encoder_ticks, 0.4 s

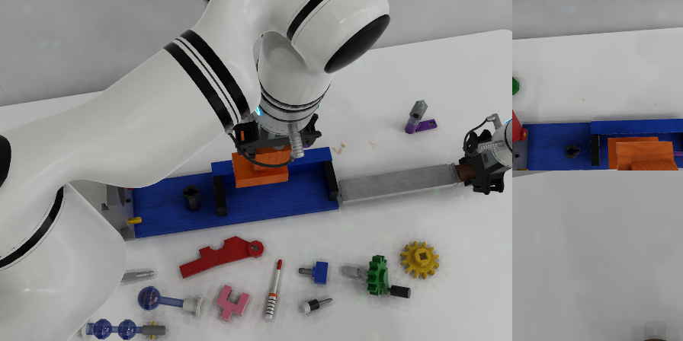R joints 38 102 84 49 37 -66 -83, 443 -315 33, 25 -2 -97, -97 -1 -25, 26. L joints -93 -108 -65 -52 126 -94 -60, 425 -12 219, 25 0 -97, 1 -100 0, 44. Camera 110 55 785, 45 -7 -89, -15 -99 0
2486,3206,3004,2601,2470,1292,1107,26,995,814,1307,1458,3486,975,1361,44

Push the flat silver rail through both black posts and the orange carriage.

2527,3200,3023,2523,2496,1320,1072,0,995,814,1307,1458,3486,975,1361,0
